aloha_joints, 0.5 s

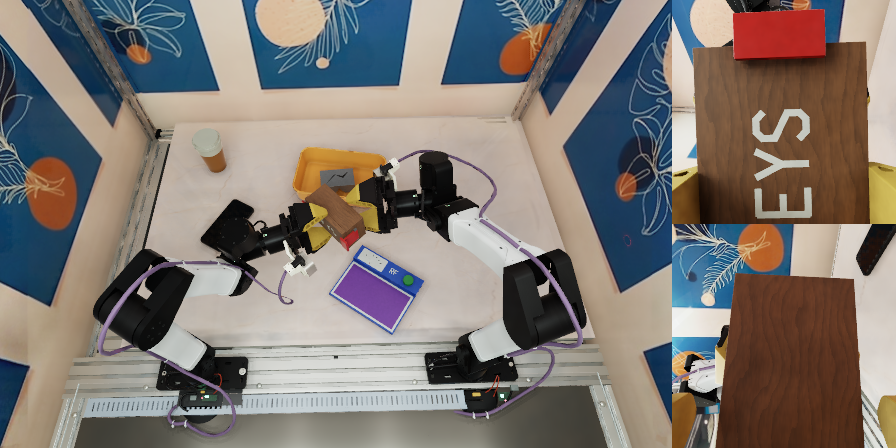R joints 19 84 52 5 -70 61, 285 -51 240, -1 99 -15, 6 -15 -99, 92. L joints -31 88 27 73 44 82, 262 16 228, 25 -96 13, 3 -13 -99, 76. Camera -172 -12 961, 51 0 -86, -2 -100 -2
[-0.540, 1.542, 0.470, 1.269, 0.773, 1.438, 0.81, 0.329, 1.465, 0.910, 0.089, -1.228, 1.059, 0.99]

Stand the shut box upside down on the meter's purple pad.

[-0.540, 1.542, 0.470, 1.269, 0.773, 1.438, 0.70, 0.385, 1.542, 0.981, 0.040, -1.241, 1.042, 1.00]
